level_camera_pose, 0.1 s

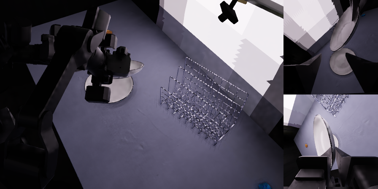R -94 583 548, 19 89 42, -10 44 -89, 5. L -199 605 645, 91 34 24, 2 53 -85, 66. Camera 791, 0 77 63, 100 0 0
R477646387519589542490544411005 L450651411591534524502553415066

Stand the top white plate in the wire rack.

R477644386519589543485545412000 L452650408593531522500557418066
